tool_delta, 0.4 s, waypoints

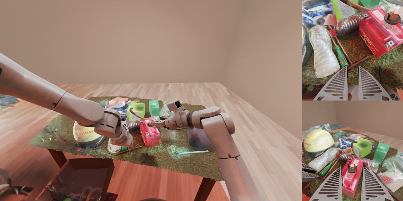R 39 467 560, -57 54 62, 74 0 68, 59. L -133 578 477, 4 89 44, 99 3 -14, 29. Base. Camera 660, 0 51 86, 100 0 0

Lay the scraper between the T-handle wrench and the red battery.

R500500500500500500501 L477590529495501504501 B500500500
